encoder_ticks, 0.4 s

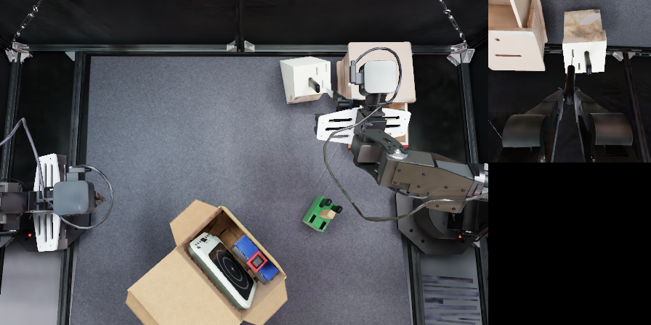R joints -12 -18 25 -44 72 86, 207 -195 240, 67 4 -74, -6 100 0, 10. L joints 1 -48 41 2 71 -4, 17 267 228, 4 -45 -89, 99 10 -1, 0. Camera -3 -1 857, 14 0 -99, 0 -100 0
1916,1844,2336,1550,2867,3032,10,2059,1498,2512,2071,2854,1999,0

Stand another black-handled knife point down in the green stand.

2016,1862,2250,1641,2993,3167,0,2059,1498,2512,2071,2853,1999,0
